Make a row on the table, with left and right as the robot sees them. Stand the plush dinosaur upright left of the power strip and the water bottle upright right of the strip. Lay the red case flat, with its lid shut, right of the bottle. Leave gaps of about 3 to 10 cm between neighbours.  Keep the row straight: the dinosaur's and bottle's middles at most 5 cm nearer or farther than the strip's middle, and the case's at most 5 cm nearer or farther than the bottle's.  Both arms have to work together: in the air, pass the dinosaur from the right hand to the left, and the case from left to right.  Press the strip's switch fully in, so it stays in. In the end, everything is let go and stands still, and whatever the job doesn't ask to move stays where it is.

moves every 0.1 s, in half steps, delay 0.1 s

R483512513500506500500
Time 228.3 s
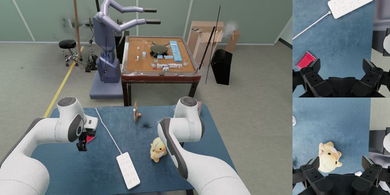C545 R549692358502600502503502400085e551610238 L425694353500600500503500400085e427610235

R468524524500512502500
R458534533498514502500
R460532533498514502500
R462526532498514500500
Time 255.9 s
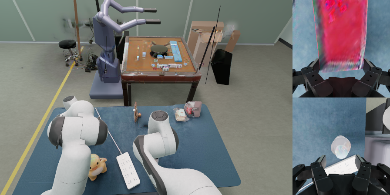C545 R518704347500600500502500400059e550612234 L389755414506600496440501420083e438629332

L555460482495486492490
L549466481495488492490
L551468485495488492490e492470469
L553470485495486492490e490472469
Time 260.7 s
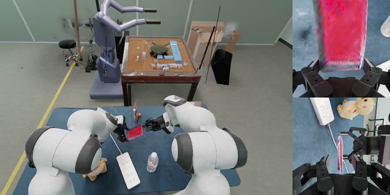C545 R505717394418557495443418497046e551607303 L477740393557582503505500400083e441610304

R484512503
R478516501
R478518499
R488510501
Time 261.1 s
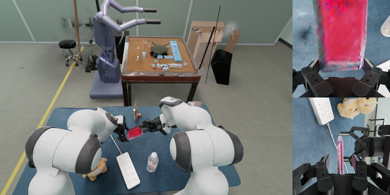C545 R499721394418557495443418497046e550608306 L477740393557582503505500400083e441610304

R494506502
R490508501
R486510501
R486512501
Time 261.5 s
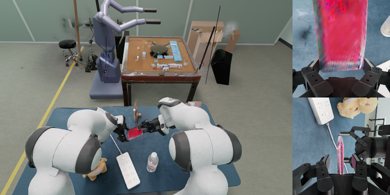C545 R497723394418557495443418497046e549608307 L477740393557582503505500400083e441610304

R490510501
R494506502500500498460
R496502502500500498460
R498500502500500500460
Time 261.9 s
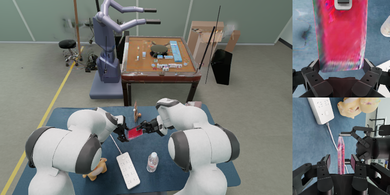C545 R496724394418557495443418497038e549608308 L477740393557582503505500400083e441610304

R500500500500500500466
R500500500500500500475
R500500500500500500484
R500500500500500500487
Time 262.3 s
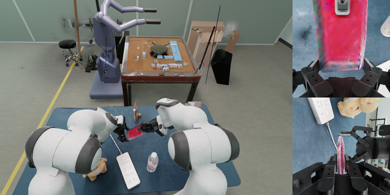C545 R495724394418557495443418497013e549608308 L477740393557582503505500400083e441610304

R500500500500500500487
R500500500500500500487 L500498500500500500514
hold
L488482499
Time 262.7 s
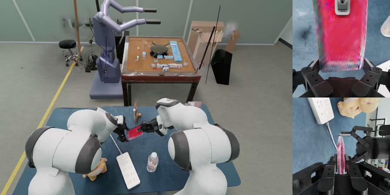C545 R495724394418557495443418497013e549608308 L477740393557582503505500400084e441609303

L476468498
L466458492
L467462486498500504500
R524504496 L480486475497500512500
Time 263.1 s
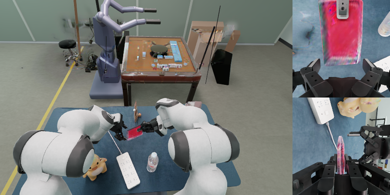C545 R495724394418557495443418497013e549608308 L472733392557582504506501400085e436607299

R547510491 L490504469497500518500
R563512488 L498516466499500518500
R559508486 L498516468499500518500
R551508487 L494514470499500516500
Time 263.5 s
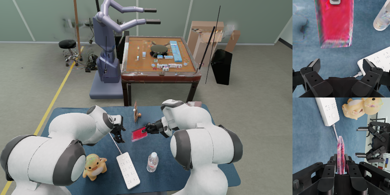C545 R505726392418557496443418497013e551608308 L470733386548588503505500400085e432605294

R551508487 L496514468499500518500
R555508488 L498514470499498518460
R557508488 L498514468499498518460
R555510488 L496516468499500516460
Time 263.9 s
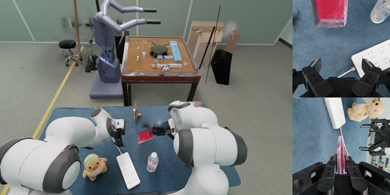C545 R516728390418558496443418497013e554608308 L470736380537593502505500400077e431604291

R553512487 L496516470499500516460
R553512487 L498514470499500516460
R555510488 L498514470499500518460
R555508488 L498514468499498518460
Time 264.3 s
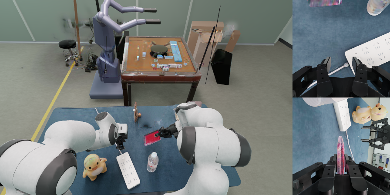C545 R528731387418558496443418497013e557609308 L470739374527596502505500400040e429603288

R555508488 L496514470499498518465
R553510483 L496514470499500516474
R551512481 L494516472499500516483
R552512477 L496518472499500516492
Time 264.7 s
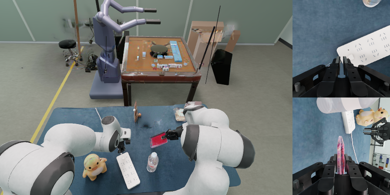C545 R539733384418557496443418497013e560610309 L469742367515599501505500400005e429603287

R550510477 L498520474499500516500
R548510471 L497524478499498514500
R544510467 L495528482501498514500
R541512461 L495534488501500510499
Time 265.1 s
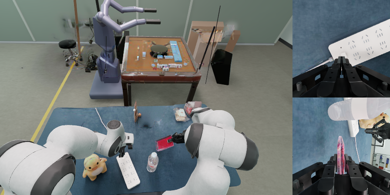C545 R550736379418557496443418497013e564610310 L469746362506600500505500400002e430603287

R537510458 L498534494499500508499
R531510454 L498536500
R527508452 L502536502
R521508447 L502530502
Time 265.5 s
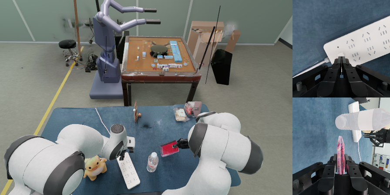C545 R557738370418557496443418497013e566610308 L469752360501600500505500400002e435604291

R520506445 L498524502500500502499
R518508445 L500514502
R518508445 L502510502
R515512447 L502510502
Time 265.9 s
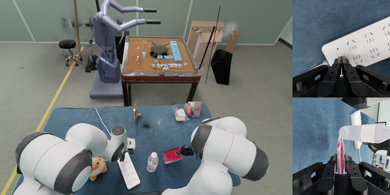C545 R561740359418557495443418497013e567609305 L469756360501600500505500400002e439606294

R513512451 L500510502
R510508469 L500510502
R507514484 L500508502
R503522492 L500506502
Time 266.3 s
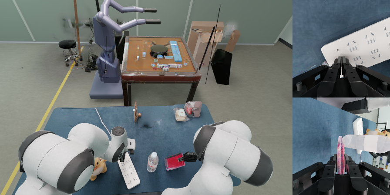C545 R564743350418557496443418497013e568608303 L469757360501600500505500400002e440606295

R503528490 L498506502
R502522494 L500506502
R502510498 L500506502
R500508500 L500508502
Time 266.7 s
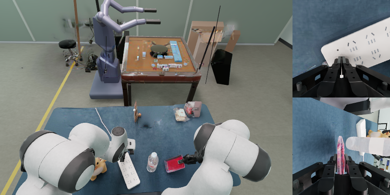C545 R564747349418557495443418497013e570610306 L469758360501600500505500400002e441606295

R500514500 L498508502
R500518500 L498508502
R500516502 L498508502
R500508504 L498506502
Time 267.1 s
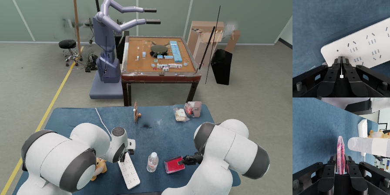C545 R564750348418557495443418497013e570611308 L469758360501600500505500400002e441607296

R500502504 L498506502
L498504502
L498504502
L498504502
L498504502
L498504502
L498504502
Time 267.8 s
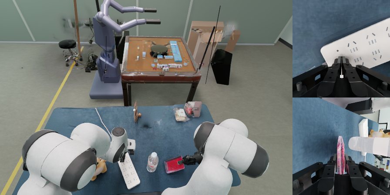C545 R564751349418557496443418497013e571612308 L469759360501600500505500400002e441607296

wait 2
L500506500
L500510502
L500512502
L500500500
hold
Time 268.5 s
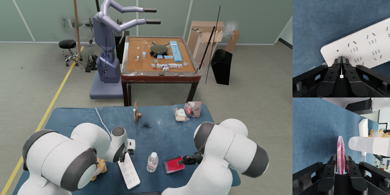C545 R564751349418557495443418497013e571612309 L469759360501600500505500400002e442607296

L500498500
hold
hold
R500500500500500500521 L500478500
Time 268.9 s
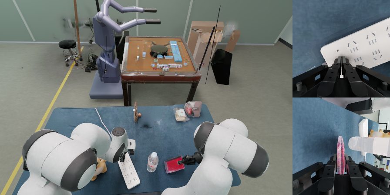C545 R564750349418557495443418497013e571612309 L469759360500600500505500400002e441606295

R500502500500500500521 L500456500
R510514501500500500521 L500440498498500498540
R518526501500500500513 L496444494498500498540
R524534500 L496452494500500500540
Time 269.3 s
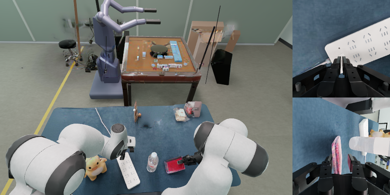C545 R565752349418557495443418497032e572613310 L469750361501600500505500400010e434604290

R522534499 L498450496500500502540
R524528502 L500446498500500500540
R528526504 L498446498500500500540
R536516502 L498470496500500500540
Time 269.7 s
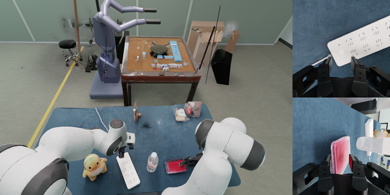C545 R570758349418557495443418497034e575617316 L469740361501600500505500400044e426602283

R542506501 L498492496500498502537
R544476501 L500506498500498502528
R540460501 L500504500500500500519
R524464500 L502500500500500500511
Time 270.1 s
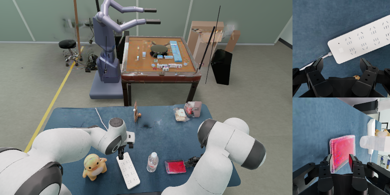C545 R578757350418557496443418497034e578619317 L469738360501600500506500400079e424602280

R512472497500500500540
R504476496500498500540
R506472498500498498540
R506472498500500498539
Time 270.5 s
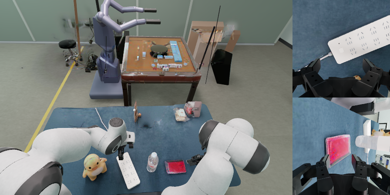C545 R581751350418557496443418497050e578616313 L469738360501600500506500400085e424602280

R504482496498500500531
R502488494498500500522
R504488498500500500514
R504484498500500500506
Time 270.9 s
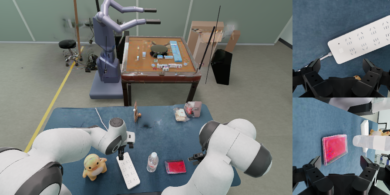C545 R582747350418557496443418497082e576614311 L469738360501600500506500400085e424602280

R504484496
R504490496
R502496498
hold
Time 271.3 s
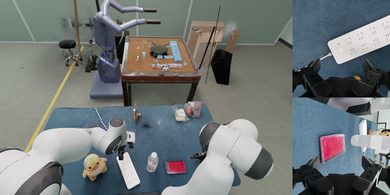C545 R583745350418557496443418497085e576613309 L469738360501600500506500400085e424602280

hold
hold
hold
hold
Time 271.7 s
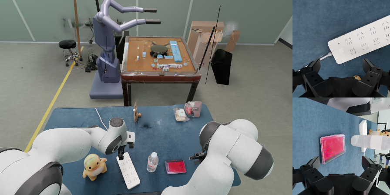C545 R583745350418557496443418497085e576613309 L469738360501600500506500400085e424602280

hold
hold
hold
hold
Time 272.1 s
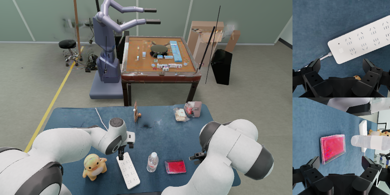C545 R583745350418557495443418497085e576613309 L469738360501600500506500400085e424602280

hold
hold
hold
hold
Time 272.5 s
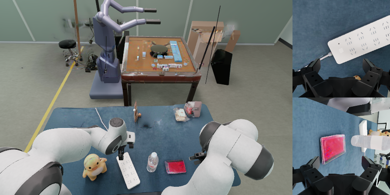C545 R583745350418557495443418497085e576613309 L469738360501600500506500400085e424602280

done
